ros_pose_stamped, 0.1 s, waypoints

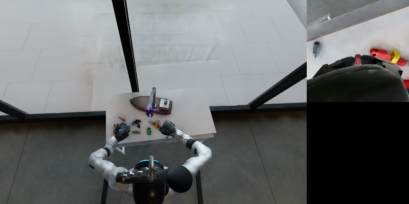R 304 -120 47, 21 -11 -97, 25 97 -5, 11, tips -28 78 129, -22 89 127, -57 44 58. L 334 194 82, 87 26 -41, 23 -97 -13, 27, tips 23 60 122, 23 90 125, 50 34 46. Camera 26 -8 1100, 42 -2 -91, -2 -100 1
right_pose: {position: {x: 0.3042, y: -0.1202, z: 0.0474}, orientation: {x: 0.122, y: 0.985, z: -0.041, w: 0.113}}
right_gripper: {position: 0.0106}
right_thumb: {thumb_x: -0.0278, thumb_y: 0.0779, thumb_z: 0.1291}
right_index: {index_x: -0.0225, index_y: 0.0894, index_z: 0.1271}
right_middle: {middle_x: -0.0572, middle_y: 0.0439, middle_z: 0.0577}
left_pose: {position: {x: 0.3341, y: 0.1942, z: 0.0820}, orientation: {x: -0.838, y: -0.061, z: -0.530, w: 0.116}}
left_gripper: {position: 0.0270}
left_thumb: {thumb_x: 0.0234, thumb_y: 0.0596, thumb_z: 0.1216}
left_index: {index_x: 0.0228, index_y: 0.0899, index_z: 0.1253}
left_middle: {middle_x: 0.0497, middle_y: 0.0342, middle_z: 0.0463}

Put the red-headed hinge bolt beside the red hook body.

right_pose: {position: {x: 0.2942, y: -0.1226, z: 0.0322}, orientation: {x: 0.075, y: 0.989, z: -0.032, w: 0.122}}
right_gripper: {position: 0.0000}
right_thumb: {thumb_x: -0.0278, thumb_y: 0.0778, thumb_z: 0.1291}
right_index: {index_x: -0.0226, index_y: 0.0898, index_z: 0.1272}
left_pose: {position: {x: 0.3345, y: 0.1946, z: 0.0824}, orientation: {x: -0.835, y: -0.060, z: -0.534, w: 0.120}}
left_gripper: {position: 0.0334}
left_thumb: {thumb_x: 0.0232, thumb_y: 0.0605, thumb_z: 0.1215}
left_index: {index_x: 0.0226, index_y: 0.0889, index_z: 0.1250}
